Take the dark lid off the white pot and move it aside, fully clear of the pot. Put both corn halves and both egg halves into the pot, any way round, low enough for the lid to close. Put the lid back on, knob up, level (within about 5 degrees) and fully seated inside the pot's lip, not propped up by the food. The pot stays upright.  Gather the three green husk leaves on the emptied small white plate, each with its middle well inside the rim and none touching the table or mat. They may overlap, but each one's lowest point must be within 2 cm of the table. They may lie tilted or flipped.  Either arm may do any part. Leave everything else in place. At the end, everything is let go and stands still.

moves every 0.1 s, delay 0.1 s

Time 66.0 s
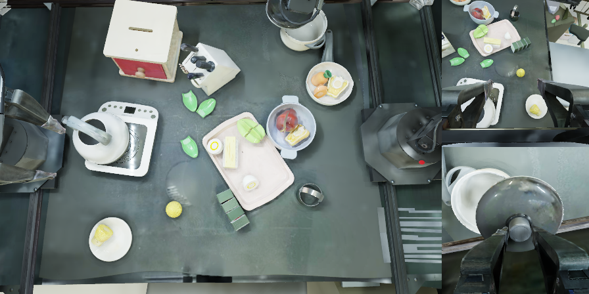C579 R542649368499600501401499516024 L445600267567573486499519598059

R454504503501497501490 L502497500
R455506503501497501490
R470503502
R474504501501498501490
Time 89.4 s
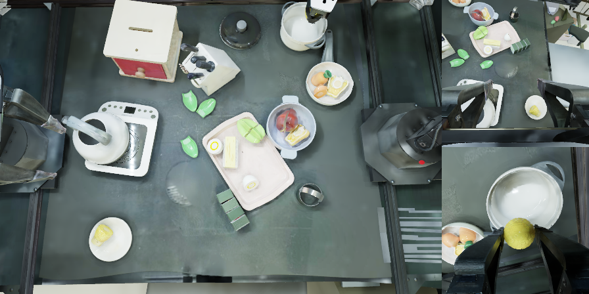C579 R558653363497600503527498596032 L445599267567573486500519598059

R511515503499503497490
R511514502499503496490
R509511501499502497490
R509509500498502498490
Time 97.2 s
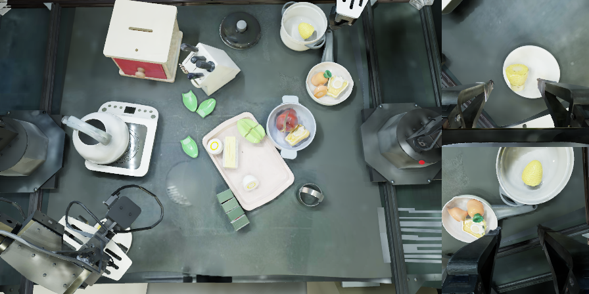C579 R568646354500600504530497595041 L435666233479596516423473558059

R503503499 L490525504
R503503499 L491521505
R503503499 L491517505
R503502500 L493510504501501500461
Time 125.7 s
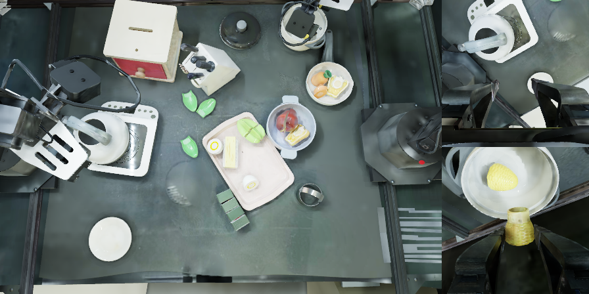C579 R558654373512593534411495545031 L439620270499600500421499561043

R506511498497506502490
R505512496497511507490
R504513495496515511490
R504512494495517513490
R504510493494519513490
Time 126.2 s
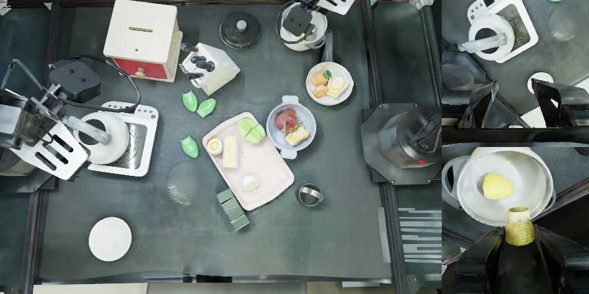C579 R557655372506595531417487555031 L439620270499600500421499561043

R504511493494519513490
R503510492493519513490
R502511492493519513490
R502510493492519513490
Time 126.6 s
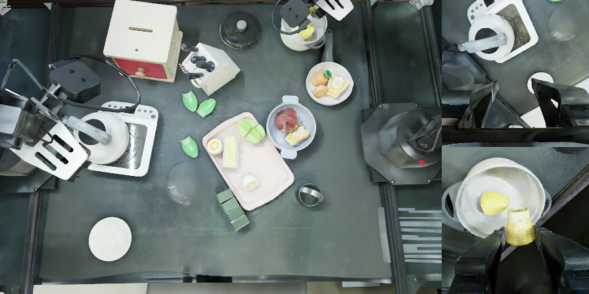C579 R556657370495597525434478571031 L439620270499600500421499561043

R501510493492519513490
R502510493491519513490
R502510493491520513490
R503511493490520513490
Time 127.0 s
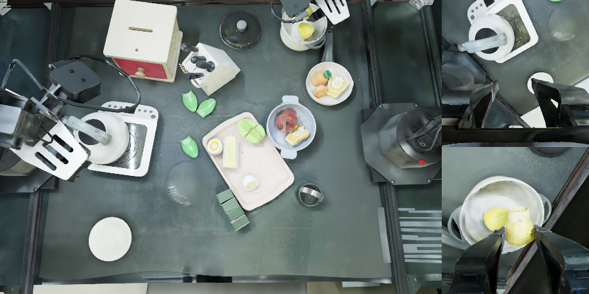C579 R554658368483596520454474585031 L439620270499600500421499561043

R503511493489519512490
R503514493489518511490
R502516493490516509490
R502524494493510505490
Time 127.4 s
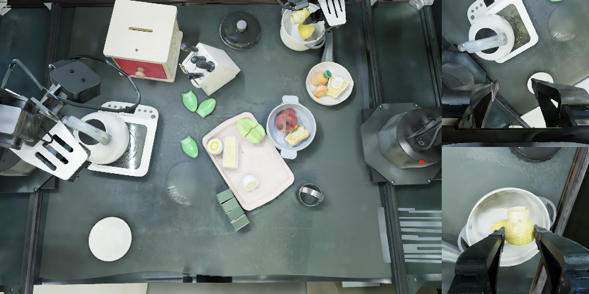C579 R553660367471595515475478594031 L439620270499600500421499561043

R504531495495506502490
R506537496496503499490
R506538496496502499490
R507535495496502498490
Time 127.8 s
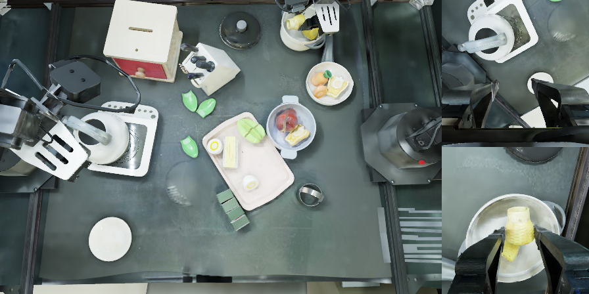C579 R552666367468594514481479596031 L439620270499600500421499561043

R507532495496502498490
R507523495497502499514
R507517494497501499509
R506513495496501499505
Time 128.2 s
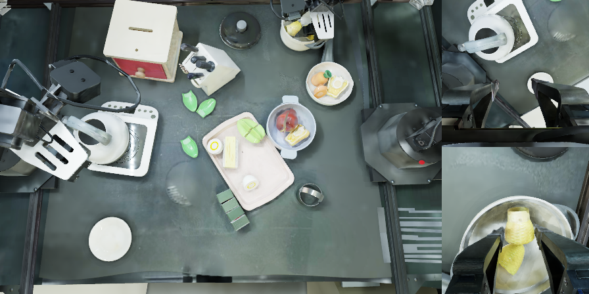C579 R552672367468594514482479596037 L439620270499600500421499561043

R507512494496501498500
R507512495496502498500
R507511495497502498500
R508492496496502498500
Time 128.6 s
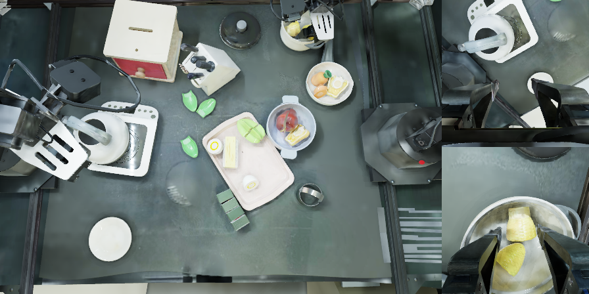C579 R552673367468594514481479596040 L439620270499600500421499561043

R508473497496502498500
R507452497496503498500
R506442496495506497500
R501452484494507495507
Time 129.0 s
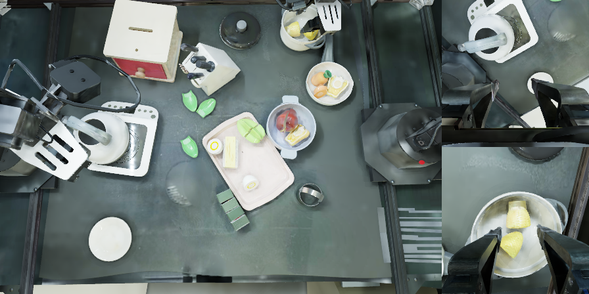C579 R553661365470595512483483597040 L439620270499600500421499561043

R495465472494507494507
R488479464494505494508
R486486463495504495500
R485492463495505495506
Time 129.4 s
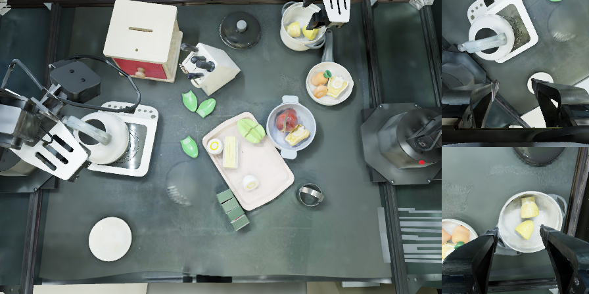C579 R551648356476597508491489599048 L439620270499600500421499561043

R485494464495506495505
R482497463494506494507
R481499464494506494505
R479501465495505495500
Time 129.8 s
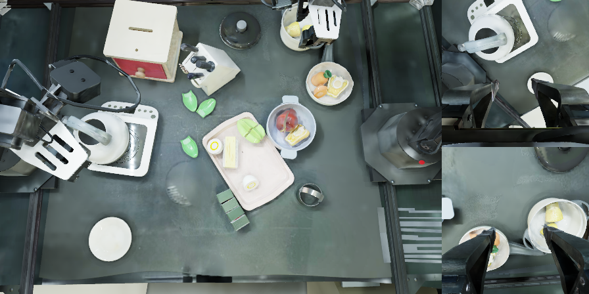C579 R546645343482598505499495600056 L439620270499600500421499561043

R478503466496503496500
R477505467497503496500
R476508468497503496500
R475510468497502495500
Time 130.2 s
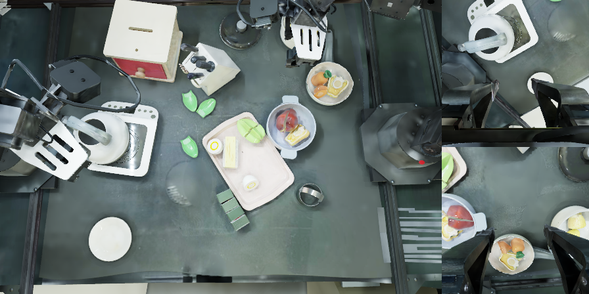C579 R538643330484599502504498600057 L439620270499600500421499561043

R474510469497502495500
R474511469497502496500
R474512469497502496500
R473512470498502496500
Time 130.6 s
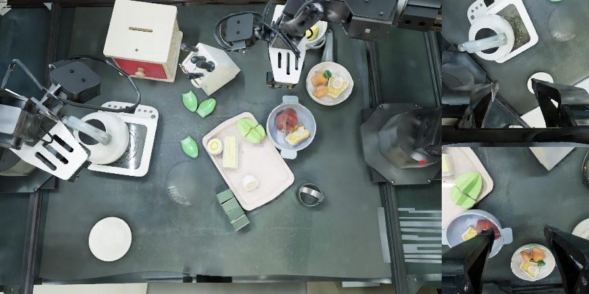C579 R528644319487599500507501600057 L439620270499600500421499561043

R473512471498502496500
R473513471498502496500
R472513471498503496500
R472514471498503495500
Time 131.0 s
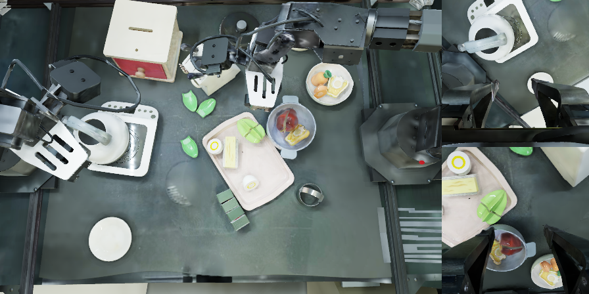C579 R519646308489599498510503600057 L439620270499600500421499561043

R472514471498502495500
R473514471498503495500
R473514471498503496500
R483512481499501497500
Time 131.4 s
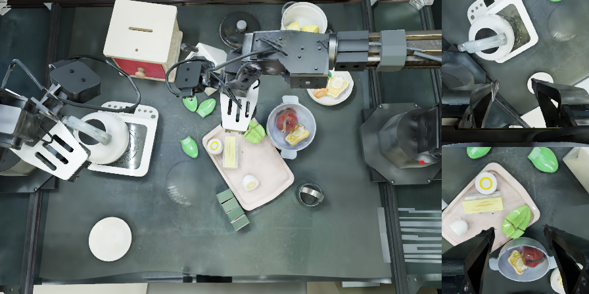C579 R509649297492600497513504599057 L439620270499600500421499561043

R485514484499501497500
R485516485498503497500
R486518485498503496500
R491514489499502497500
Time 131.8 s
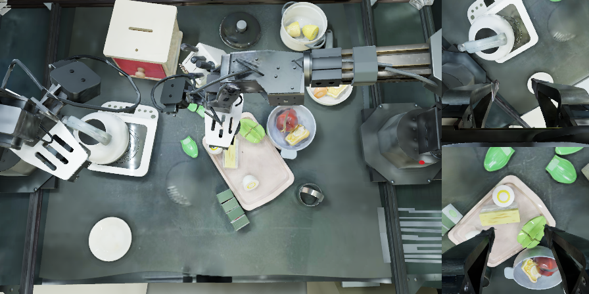C579 R503652291494600495515506599057 L439620270499600500421499561043

R495515492
R496516496
R496517496499501498500
R497516496
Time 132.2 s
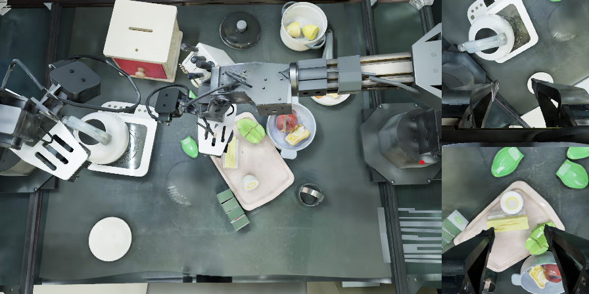C579 R501655288495600495516506598057 L439620270499600500421499561043

R497514496
R498514496499502497500
R498514496499502498500
R498514496
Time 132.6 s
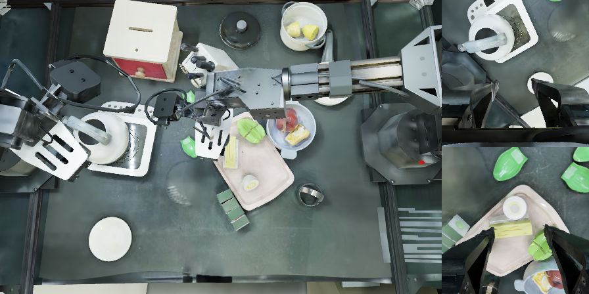C579 R500658287496600494517506598057 L439620270499600500421499561043

R500511498
R501509499
R501507499
R502508500
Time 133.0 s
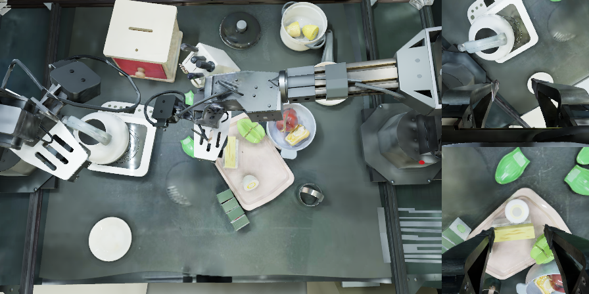C579 R499659286496600494518507598057 L439620270499600500421499561043

R502508500
R502507500
R502507499
R502507500
R502505500
R502506500
R502506500
R502505500
R502505500
R502504500
R502504499
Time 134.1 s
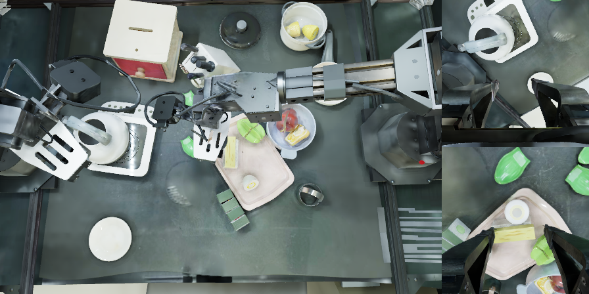C579 R499660286496600494518507598057 L439620270499600500421499561043

R501503500
R501502500
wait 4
R503514499500500498500
R504526497
R504532496
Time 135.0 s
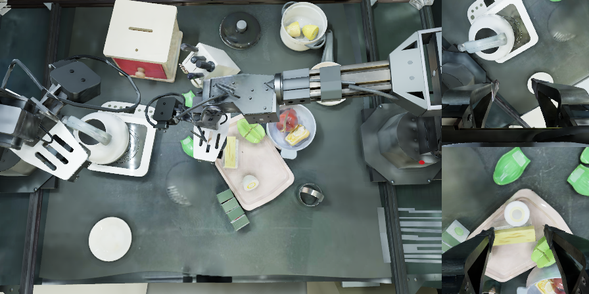C579 R499663286498600494518507598057 L439620270499600500421499561043

R503531496
R502525496
R502519497
R501511499500500499462
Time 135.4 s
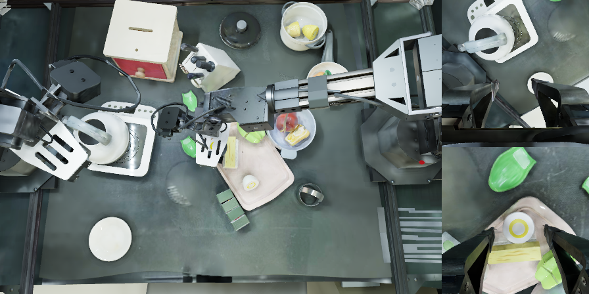C579 R500673285498600494519507598057 L439620270499600500421499561043

R501505499500500500462
R501502499500500500475
R501501499500500500486
R502500500500500500486
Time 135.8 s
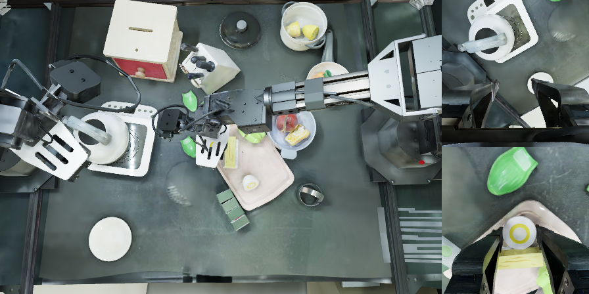C579 R500675285498600494519507598035 L439620270499600500421499561043

R502500500500500500486
R502501500
R502501500
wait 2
R502501499
R496483500500499500490
R491465499
R493446506500496501490
R498433512501493503490
R510439518502490504490
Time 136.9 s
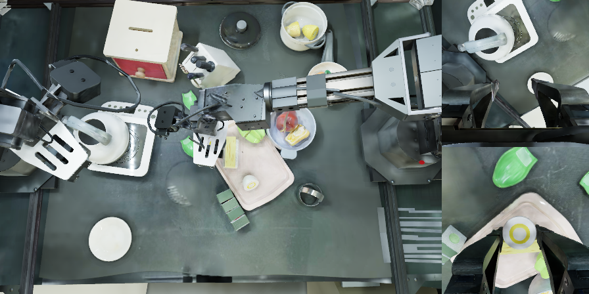C579 R500666285502600493516506598035 L439620270499600500421499561043

R519450524502489504490
R526465527502490503490
R531475528502491502490
R533481527502491502490
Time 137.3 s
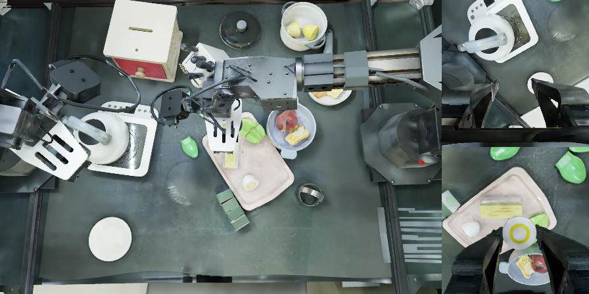C579 R507652291500600495502505600035 L439620270499600500421499561043

R534483525502491502490
R534485525502491502490
R533486525501492502490
R533487527501492501490
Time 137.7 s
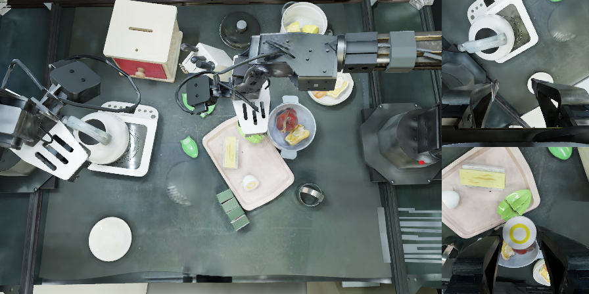C579 R518647298500600497489503599035 L439620270499600500421499561043

R533489528502492501490
R532489529502491501490
R532490529502491501490
R531492531502491500490
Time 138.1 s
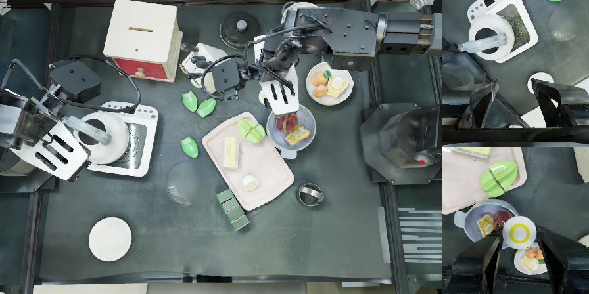C579 R529644307499600498477502597035 L439620270499600500421499561043

R530494532501491500490
R529495534501491500490
R528496535501491500490
R526497536502488499490
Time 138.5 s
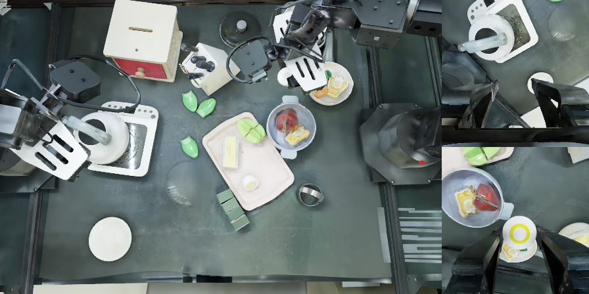C579 R539642318499600500465500594035 L439620270499600500421499561043

R525498537502486499490
R524500537502484499490
R523500538502484500490
R521502539502484499490
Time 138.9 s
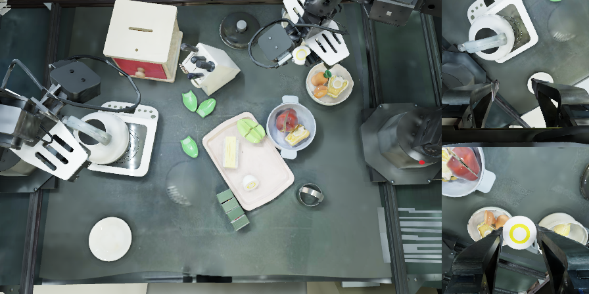C579 R547642330500600502447498585035 L439620270499600500421499561043

R519503540502484499490
R516504541502484499490
R514505542502485499490
R512506544502485499490
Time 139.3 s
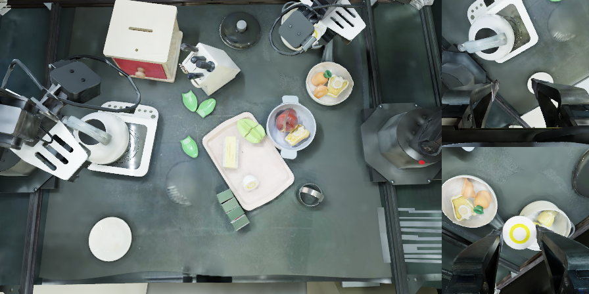C579 R553643343500600505429497571035 L439620270499600500421499561043

R511506544502485499490
R510507544502486498490
R509507544502487498490
R507504531501492499490
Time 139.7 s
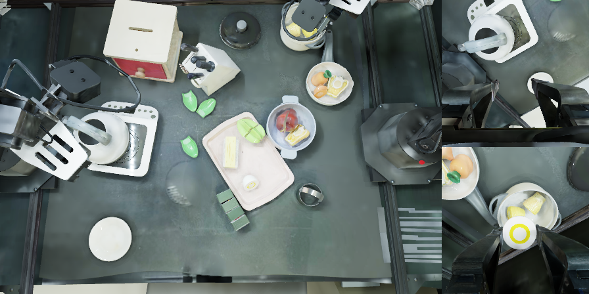C579 R556646357501600507417497555035 L439620270499600500421499561043

R507506527501493499490
R506507527501492499490
R506508527501491499490
R506505521501495499490
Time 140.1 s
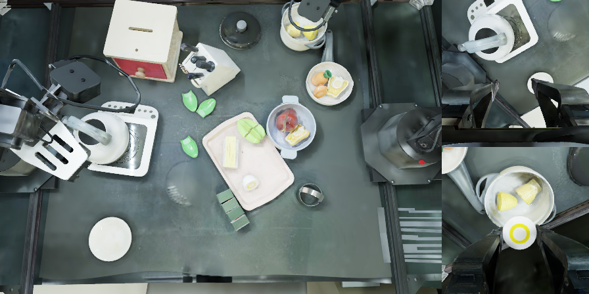C579 R557648365501600508411497545035 L439620270499600500421499561043

R505506516501495499490
R503507514501494500490
R504509512501495499490
R504508511501496499490
